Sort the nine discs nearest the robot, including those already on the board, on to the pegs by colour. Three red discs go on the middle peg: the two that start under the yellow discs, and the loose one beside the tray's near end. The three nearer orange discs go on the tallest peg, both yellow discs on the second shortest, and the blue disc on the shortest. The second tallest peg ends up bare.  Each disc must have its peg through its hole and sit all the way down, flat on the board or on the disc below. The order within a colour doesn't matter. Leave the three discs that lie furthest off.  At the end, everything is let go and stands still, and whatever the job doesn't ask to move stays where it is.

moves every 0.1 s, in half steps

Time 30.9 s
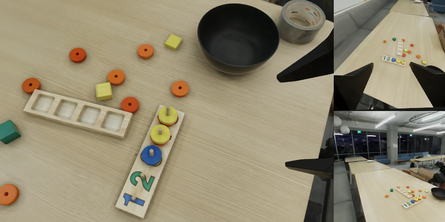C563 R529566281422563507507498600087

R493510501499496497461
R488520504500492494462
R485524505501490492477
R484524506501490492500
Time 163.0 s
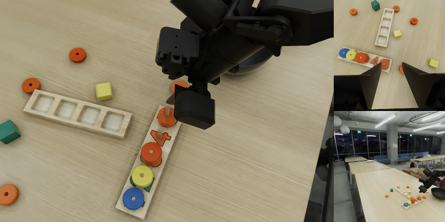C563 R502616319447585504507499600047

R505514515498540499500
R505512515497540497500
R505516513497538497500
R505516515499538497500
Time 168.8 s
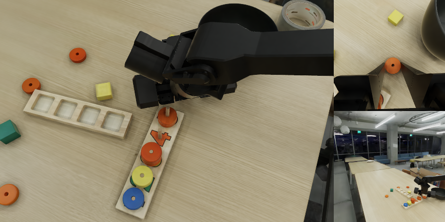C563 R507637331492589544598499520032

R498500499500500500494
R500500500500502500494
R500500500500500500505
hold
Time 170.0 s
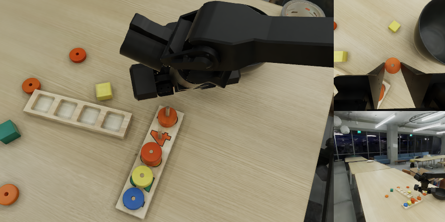C563 R507627330492589544598498520033

R495468481500496500500
R493478482502480501500
R493484486502466501500
R495490487500460500500
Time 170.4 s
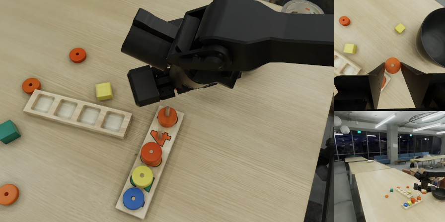C563 R505623327485589543594499535033

R495490487500462500500
R495492487501462498500
R494492484503460499500
R495494485503460499500
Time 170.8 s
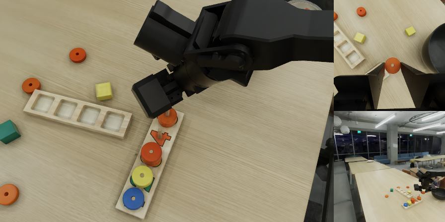C563 R504621324474589537581499559033

R495494485502460501500
R494494484500460500500
R494494484501462498500
R494494484501462498500
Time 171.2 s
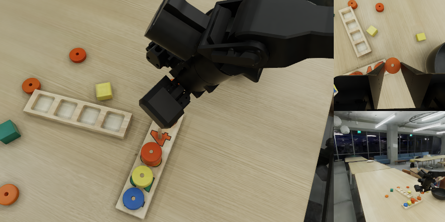C563 R503620322465589529562499578033

R496494483500460500500
R494496482502460501500
R494496482502460501500
R496498490501476498500
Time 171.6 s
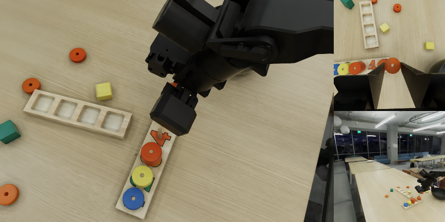C563 R502619319459589520542499591033

R498496490501478498500
R496496488500474500500
R496496490502476501500
R496496490500478500500
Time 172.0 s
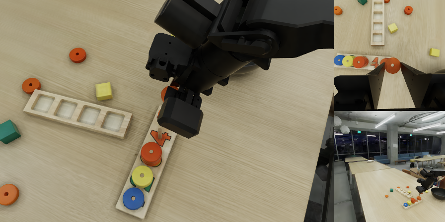C563 R502619317456589512525499597033

R498496490500478500500
R498496490502474501500
R497498492502484501500
R497498492501484498500
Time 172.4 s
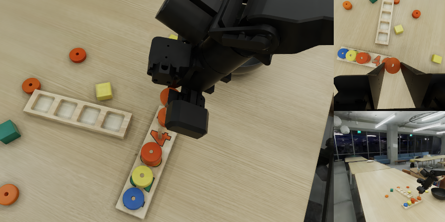C563 R501618316455589507512499599033

R497496492500480500500
R498496490500478500500
R497498492500482500500
R497502492500490500500
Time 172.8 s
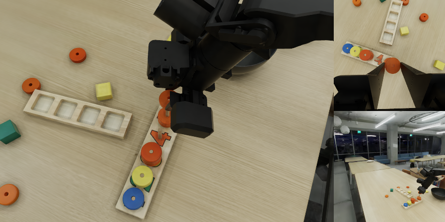C563 R501618314455589501499499600033

R496504494
R498506495500498500500
R499506493
R499508493500498500500
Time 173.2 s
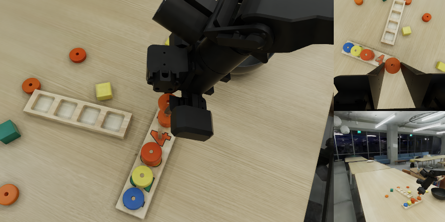C563 R500619313455589500498499600033

R498504495
hold
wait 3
R500502500
R502506501
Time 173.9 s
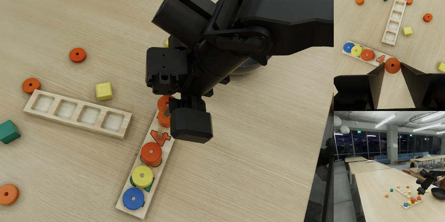C563 R500620313455589500497499600033

R500508500
R500508500
R500508500
R501512498
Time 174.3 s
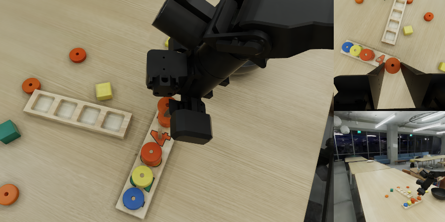C563 R500621313454589500497499600033

R500512500
R502510501
R502510501
R500510500
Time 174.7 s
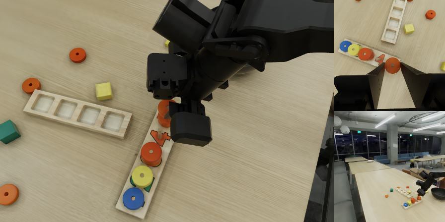C563 R500623313455589500497499600033

R500508500
R500510500
R500512500
R500510500
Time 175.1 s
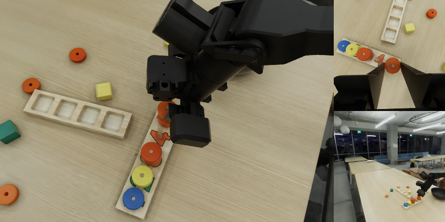C563 R500624313454589500497499600033

R503510499
R501510498
R500510500
R500508500
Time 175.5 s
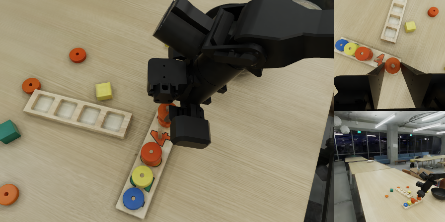C563 R500626313454589500497499600033

R502508501
R501508498
R502510501
R500510500
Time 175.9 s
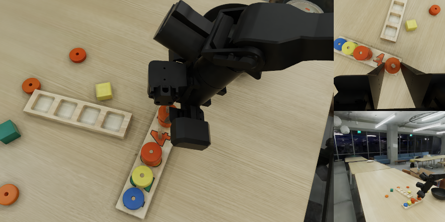C563 R500628312454589500497499600033

R500506500500498500515
R500502500500498500515
R501502498500500500510
hold
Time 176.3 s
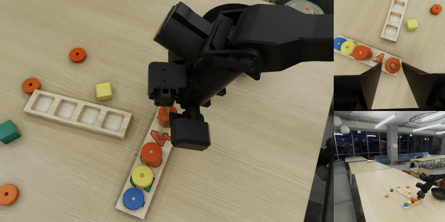C563 R500628312454589499497499600048

hold
hold
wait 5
R500484500
R500468500
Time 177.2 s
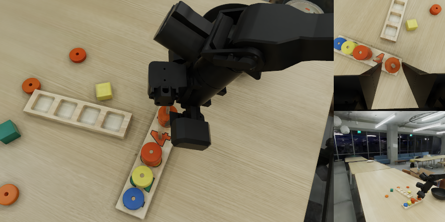C563 R500627312455589499497499600048

R500460500
R500460500
R500466500
R503474499
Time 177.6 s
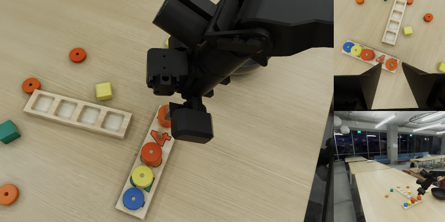C563 R500619312454589500497499600048

R503478499
R504478500
R508476497
R512474496
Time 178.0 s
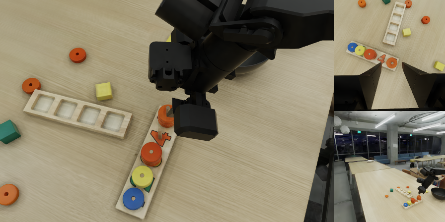C563 R501616312454589499497499600048

R515470495
R515468495
R508480497
R502492501
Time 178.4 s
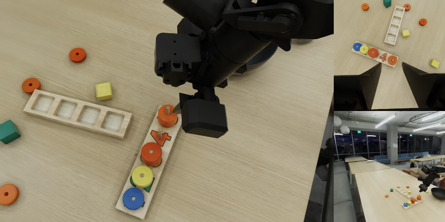C563 R504610311454589500497499600048

hold
hold
hold
hold
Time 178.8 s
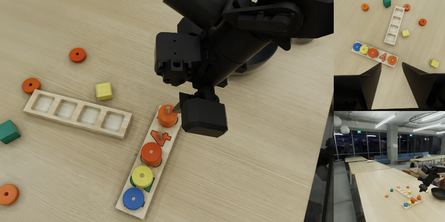C563 R504610311454589500497499600048

hold
hold
hold
hold
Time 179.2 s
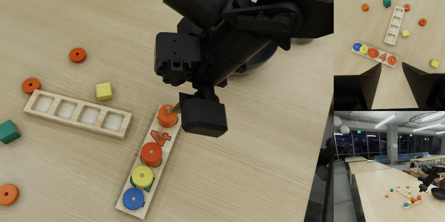C563 R504610311454589500497499600048

hold
hold
hold
hold
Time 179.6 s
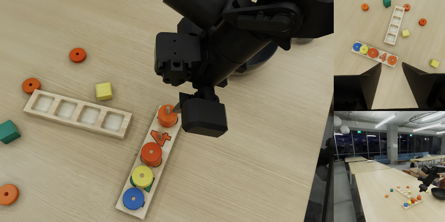C563 R504610311454589500497499600048

done
